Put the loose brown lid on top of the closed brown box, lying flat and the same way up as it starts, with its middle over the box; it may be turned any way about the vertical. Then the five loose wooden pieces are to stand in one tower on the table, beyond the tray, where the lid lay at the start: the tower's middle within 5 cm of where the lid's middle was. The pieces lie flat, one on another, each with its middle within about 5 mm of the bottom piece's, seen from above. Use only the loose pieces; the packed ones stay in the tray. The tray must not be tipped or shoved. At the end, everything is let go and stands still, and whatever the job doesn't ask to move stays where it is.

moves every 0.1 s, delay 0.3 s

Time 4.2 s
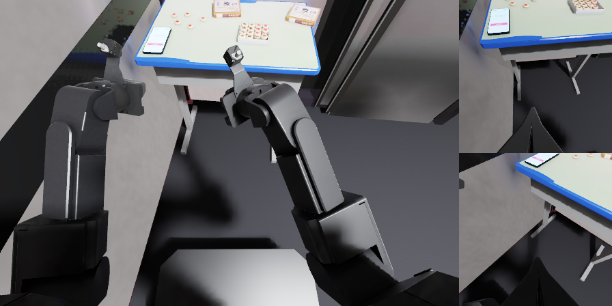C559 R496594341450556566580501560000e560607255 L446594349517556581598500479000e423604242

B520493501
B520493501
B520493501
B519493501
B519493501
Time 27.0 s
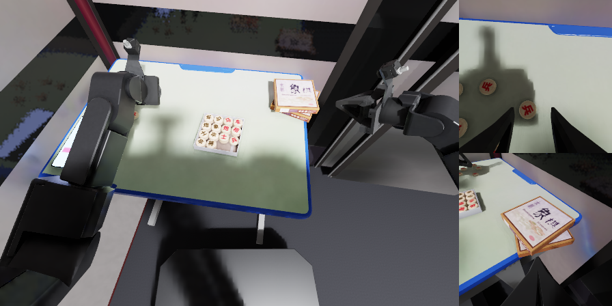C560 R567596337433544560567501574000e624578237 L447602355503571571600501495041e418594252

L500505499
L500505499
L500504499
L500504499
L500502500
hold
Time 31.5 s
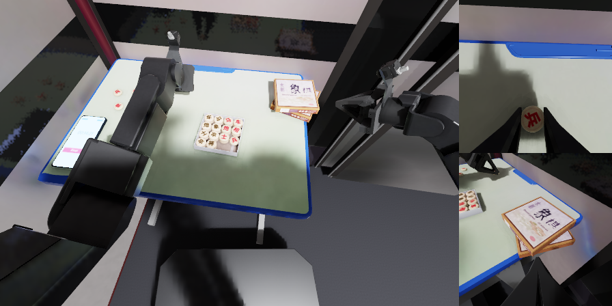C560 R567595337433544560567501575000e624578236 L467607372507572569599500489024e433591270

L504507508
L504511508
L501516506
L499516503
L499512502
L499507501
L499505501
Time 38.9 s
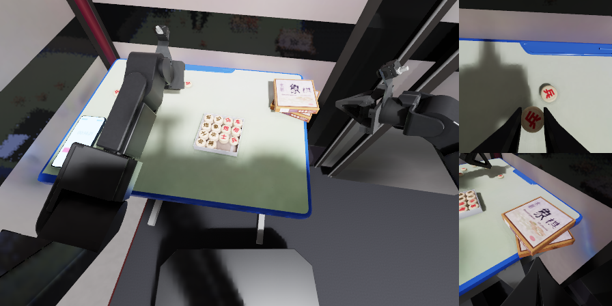C560 R567595337433544560567501575000e624578236 L463603368506573568600500490024e429591267

L505491504503501500500
L505491503503501500500
L505491503
L505491503
L505492503
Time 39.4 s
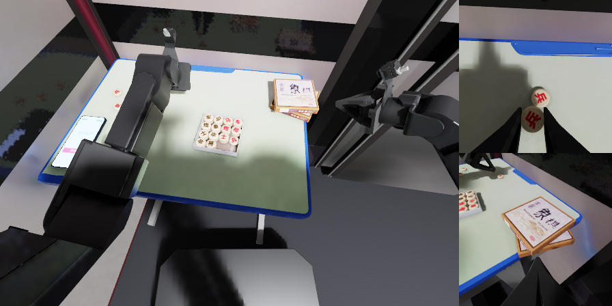C560 R567595337433544560567501575000e624578236 L465605370507574567600500490024e431591269

L504495501
L504498500
L503498500
L502499500
hold
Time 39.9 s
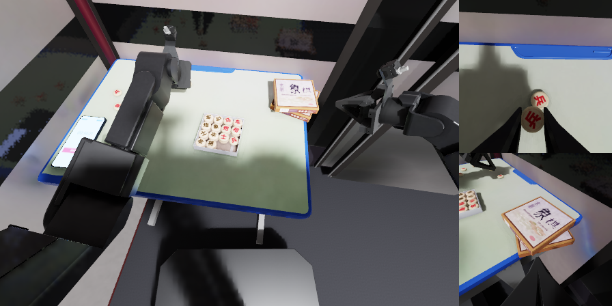C560 R567595337433544560567501575000e624578236 L465604370506573568599501490024e431590269

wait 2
L502503503
L503506506
L504511509
L503517511
L502518508
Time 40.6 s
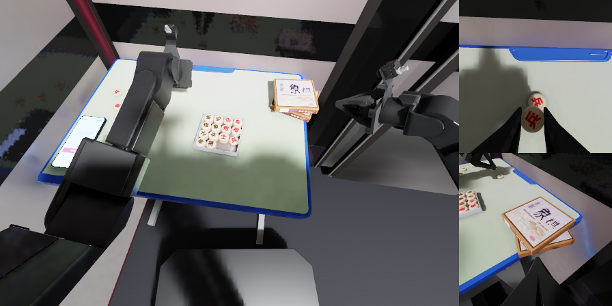C560 R567595337433544560567501575000e624578236 L466603371507572569599500489024e432590269

L501516506
L500512504
L499509502
L499506501
L499505500
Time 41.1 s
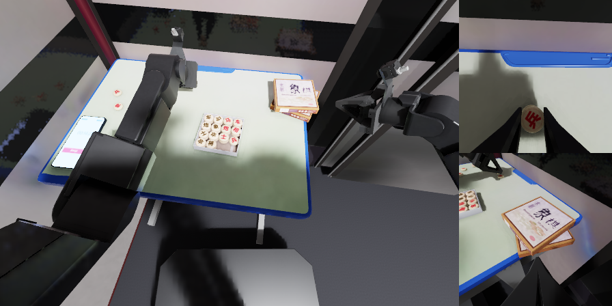C560 R567595337433544560567501575000e624578236 L469607375507571570599500489024e435589272

L498505500
L499504500
L499504500
L499503500
L499502500
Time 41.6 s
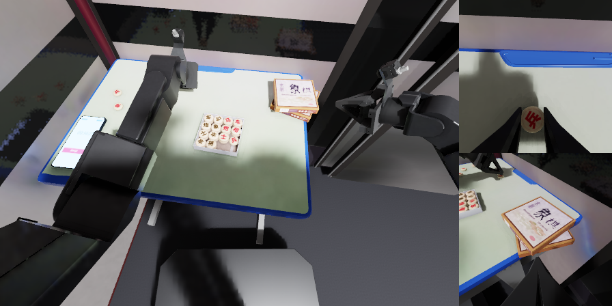C560 R567595337433544560567501575000e624578236 L469608376507572569599500489024e435589272

hold
hold
hold
L500500500500500500519
L500500500500500500519
L500500500500500500513
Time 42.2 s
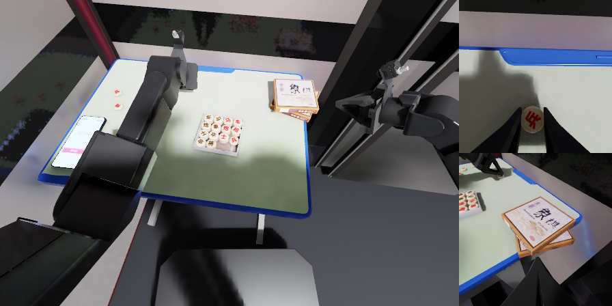C560 R567595337433544560567501575000e624578236 L469609376507572569599500489024e435589272

hold
hold
hold
hold
L500491500
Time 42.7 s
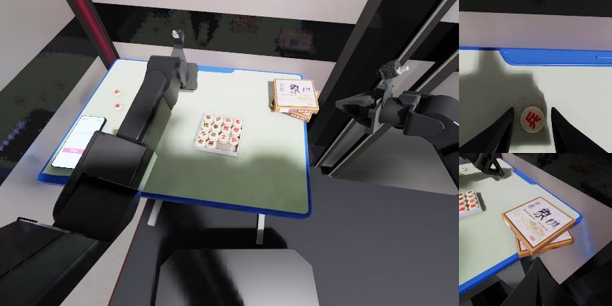C560 R567595337433544560567501575000e624578236 L469609376507572569599500489041e435589272

L500481500
L490476491
L480473481503499499500
L461484465503497500500
L451499452501496500500
L448503447500496500500
L450497449501496500500
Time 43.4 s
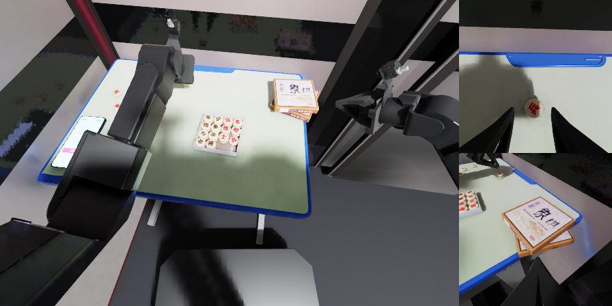C560 R567595337433544560567501574000e624578236 L466600371507572569599500489041e431589270

L454493453502497500500
L457495455502498501500
L464505469
L471512483
L482514494
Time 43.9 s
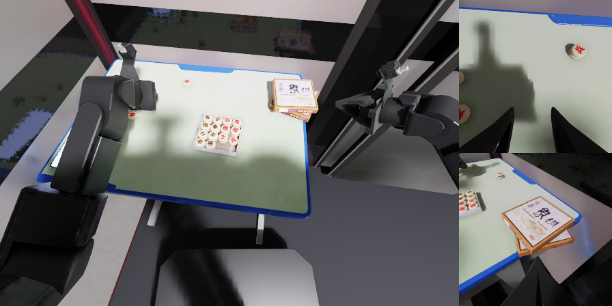C560 R567595337433544560567501575000e624578236 L444602348504573568600499494041e416594248

L486515498
L491511499
L493507497
L494504497
L495503497
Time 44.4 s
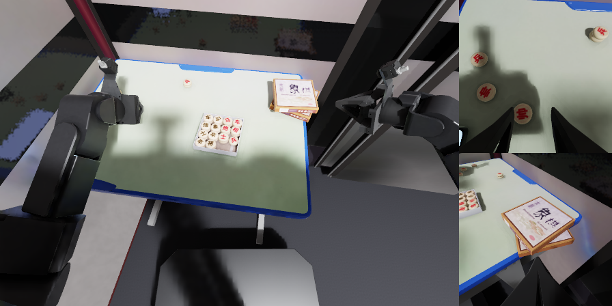C560 R567595337433544560567501575000e624578236 L436605343504571570600500494041e410594238

L494503497
L494503497
L495503497
L497502499
hold
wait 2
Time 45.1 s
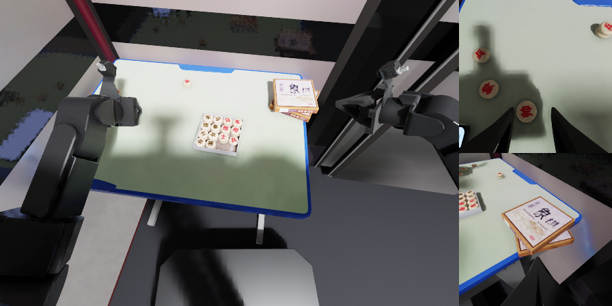C560 R567595337433544560567501575000e624578236 L435606342503572569600501495041e409594238

hold
L498505501
L497509503
L495514503
L495515503
L496513501
L497509501
L499504500500500499477
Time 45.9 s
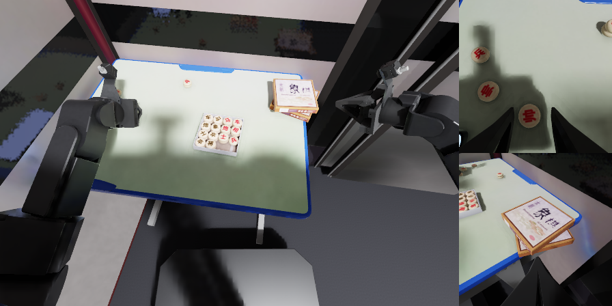C560 R567595337433544560567501575000e624578236 L434609343503572570600501495041e409594237

L500503500500499499477
L499503500499499500487
L502503499499500500495
L502503500499500500495
L502503499499500500495
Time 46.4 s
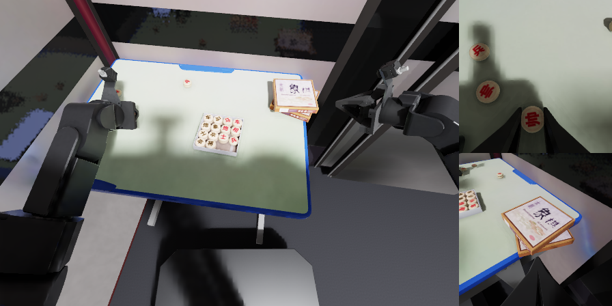C560 R567595337433544560567501575000e624578236 L432611344504571570600500495024e409594237

L502494500499500500505
L501486500
L509476507501501500500
L517469514502502500500
L534467528504503500500
L550475535504505500500
L560484536502506498500
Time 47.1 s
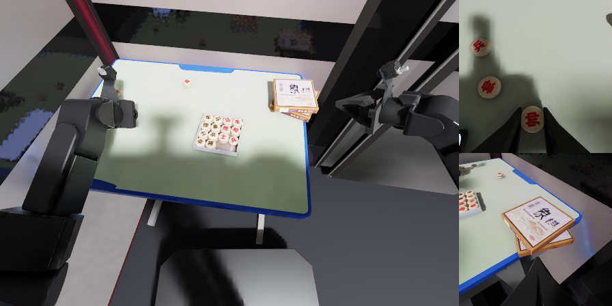C560 R567595337433544560567501575000e624578236 L432609344503575566600500496024e410593240

L553489535501504499500
L547489534501503500500
L546489532501503500500
L537495526
L529500522
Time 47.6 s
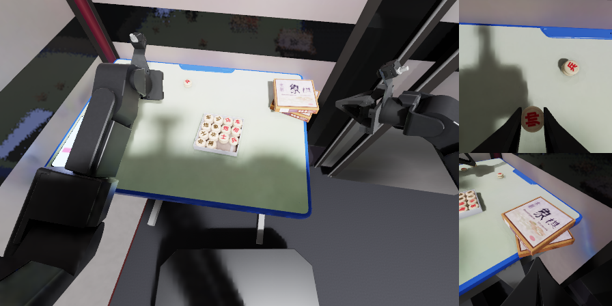C560 R567595337433544560567501575000e624578236 L453600359506572569600500491024e421593258

L516505515
L510505511
L505501506
L505497504
L506493503
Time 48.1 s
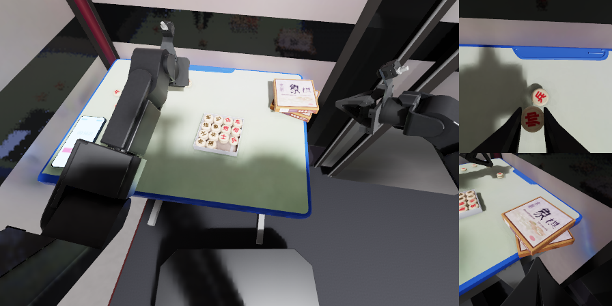C560 R567595337433544560567501575000e624578236 L465601369507573568599500490024e431590269

L506492503
L506492503
L506493503
L505494502
L503496501
L501498500
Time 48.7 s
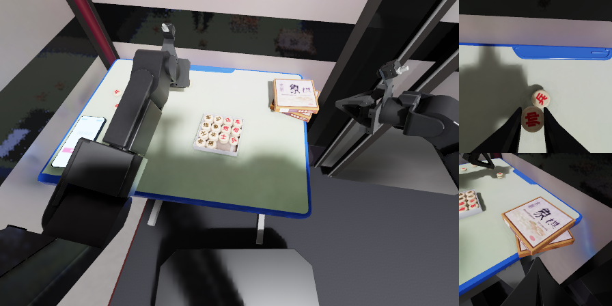C560 R567595337433544560567501575000e624578236 L465602370507573568599500490024e431590269

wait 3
L502503503
L503506507
L505510510
L504516510
L502517507
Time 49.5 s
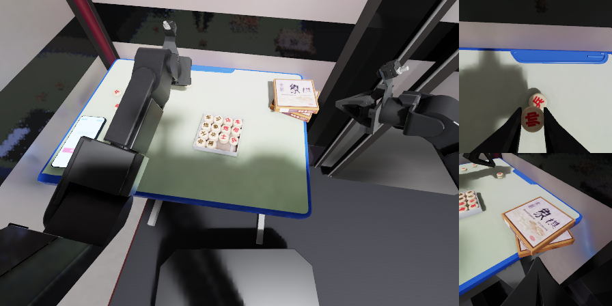C560 R567595337433544560567501575000e624578236 L466601371507572569599500489024e432590270

L502515505
L501511503
L501508502
L500505501
L500504501
